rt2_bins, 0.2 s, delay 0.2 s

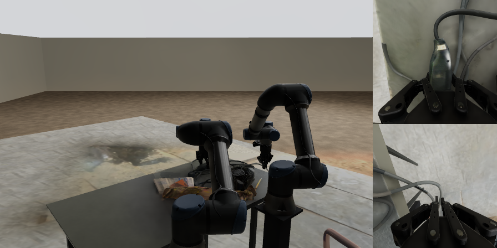R 420 -732 -22, 0 0 -100, -16 -99 0, 9. L 601 -338 20, 0 0 -100, -100 -8 0, 57. Camera -721 857 743, 76 -60 -24, -62 -78 0

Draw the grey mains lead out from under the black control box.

0 128 128 128 128 128 128 254 128 128 145 128 128 128 206
